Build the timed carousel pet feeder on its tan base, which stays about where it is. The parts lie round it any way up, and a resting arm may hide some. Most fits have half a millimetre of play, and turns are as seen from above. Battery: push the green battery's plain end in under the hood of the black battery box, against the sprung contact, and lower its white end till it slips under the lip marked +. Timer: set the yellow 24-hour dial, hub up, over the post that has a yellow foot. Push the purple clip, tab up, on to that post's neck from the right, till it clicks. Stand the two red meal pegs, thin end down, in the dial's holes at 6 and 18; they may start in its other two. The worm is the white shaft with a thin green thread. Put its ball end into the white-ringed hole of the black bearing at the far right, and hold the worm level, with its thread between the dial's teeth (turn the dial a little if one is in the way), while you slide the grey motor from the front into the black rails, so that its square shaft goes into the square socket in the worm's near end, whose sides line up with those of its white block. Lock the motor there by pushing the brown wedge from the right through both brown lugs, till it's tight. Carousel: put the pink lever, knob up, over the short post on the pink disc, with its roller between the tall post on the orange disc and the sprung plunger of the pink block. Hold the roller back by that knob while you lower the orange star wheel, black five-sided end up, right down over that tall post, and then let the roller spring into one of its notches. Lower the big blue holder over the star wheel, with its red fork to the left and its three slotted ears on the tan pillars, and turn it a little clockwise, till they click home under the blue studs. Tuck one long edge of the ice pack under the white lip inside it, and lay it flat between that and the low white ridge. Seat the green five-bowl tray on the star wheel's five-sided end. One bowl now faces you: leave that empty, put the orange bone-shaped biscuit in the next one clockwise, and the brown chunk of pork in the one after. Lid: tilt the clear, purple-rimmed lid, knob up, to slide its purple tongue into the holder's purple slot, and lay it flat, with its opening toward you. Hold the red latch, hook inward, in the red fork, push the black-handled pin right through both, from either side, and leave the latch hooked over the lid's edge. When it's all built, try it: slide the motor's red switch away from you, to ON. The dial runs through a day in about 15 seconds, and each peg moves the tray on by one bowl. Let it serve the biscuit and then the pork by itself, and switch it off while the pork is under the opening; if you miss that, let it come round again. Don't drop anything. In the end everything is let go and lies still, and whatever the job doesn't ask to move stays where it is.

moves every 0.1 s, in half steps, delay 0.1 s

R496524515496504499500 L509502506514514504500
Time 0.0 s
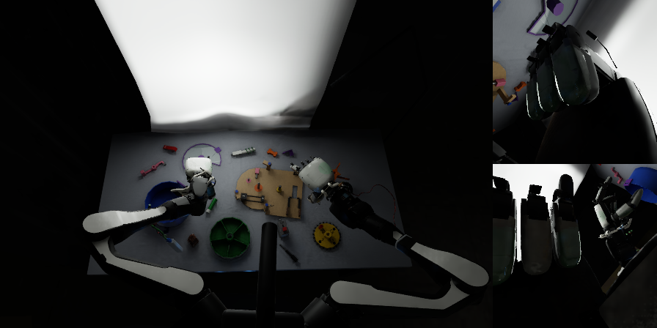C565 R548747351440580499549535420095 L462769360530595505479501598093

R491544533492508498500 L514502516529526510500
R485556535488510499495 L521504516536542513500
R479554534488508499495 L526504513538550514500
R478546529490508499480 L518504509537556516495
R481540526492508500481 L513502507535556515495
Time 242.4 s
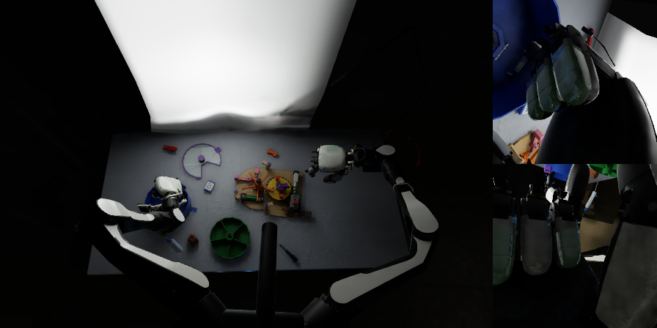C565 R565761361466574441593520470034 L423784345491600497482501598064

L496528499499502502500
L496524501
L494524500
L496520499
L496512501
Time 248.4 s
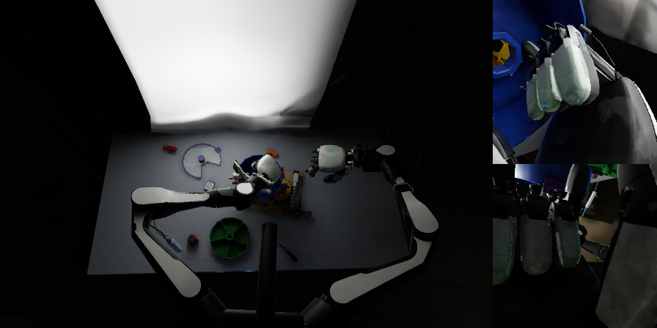C565 R565761361466574441593520470034 L511769363495600505564500577045

L495492513
L495492513
L495490513
L495490513
L496492509
L497492510
L498492508
L497492510
L497492510
L498492508
L496492509
L496492509
L498492508
L498492508
L498492508
L497492510
L497492510
L498494508
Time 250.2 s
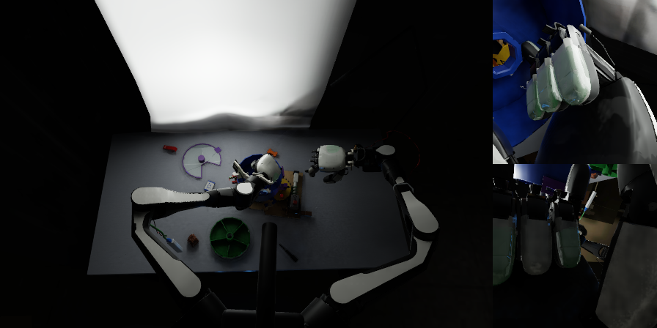C565 R565761361466574441593520470034 L511769363494600506564499577045

L498494506
L498494506
L498500506501502502490
L498506506
L497510505499502502490
L499506504
hold
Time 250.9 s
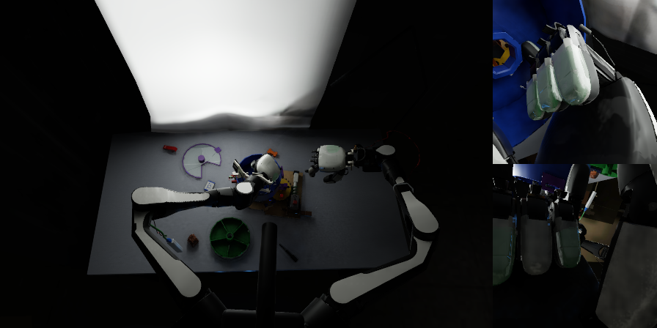C565 R565761361466574441593520470034 L510770364493600506565501576045

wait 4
L501498502
L503498503
L503500505
L501504502
L499508502
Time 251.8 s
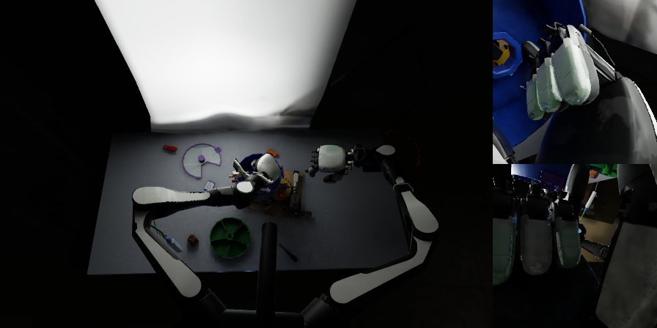C565 R565761361466574441593520470034 L511770365493600506565500576045

L500512500
L500516500
L500514500
L498514499
L498514499
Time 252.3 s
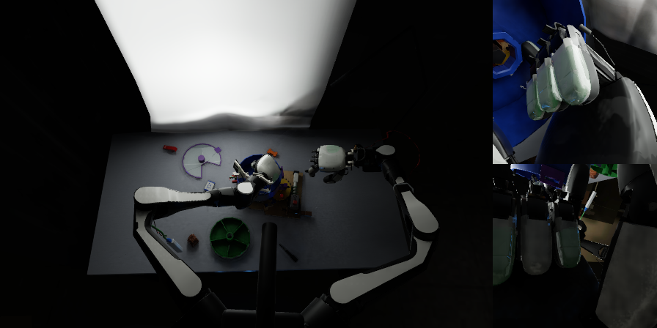C565 R565761361466574441593520470034 L511773365493600506565500576045

L498516499
L500516500
L500516500
L500516500
L498518499
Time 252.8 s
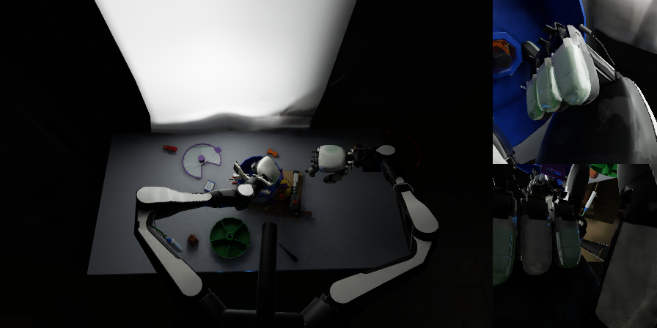C565 R565761361466574441593520470034 L511777365493600506565500576045

L498518499
L498518499
L500510500
L498506499
L500500500
